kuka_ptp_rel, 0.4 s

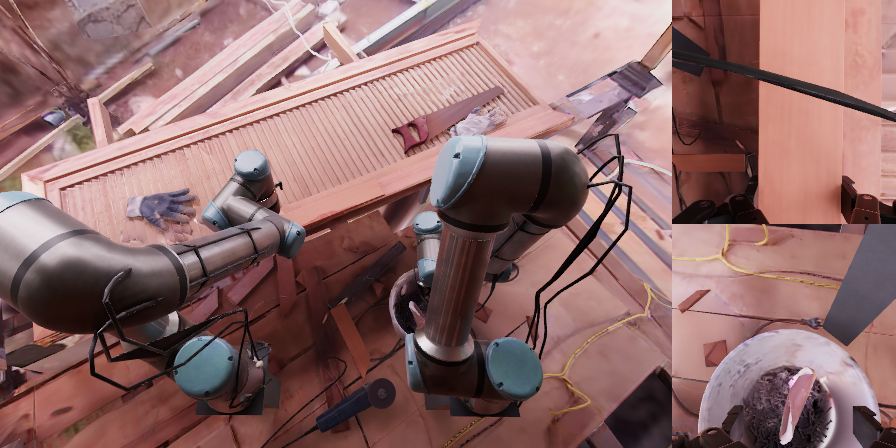R joints 85 -57 144 -162 -106 -45, 281 -271 341, -28 -25 -93, -67 74 0, 88. L joints 61 -87 134 -137 -90 35, 402 232 524, 0 0 -100, 90 43 0, 64. Camera -109 33 1491, 48 2 -88, 0 -100 -2

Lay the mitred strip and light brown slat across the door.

R: PTP_REL {A1 0.00, A2 -1.39, A3 0.05, A4 1.34, A5 0.00, A6 0.00}
L: PTP_REL {A1 0.09, A2 -1.50, A3 -0.93, A4 2.43, A5 0.00, A6 0.09}
L: GRIP(23.6)
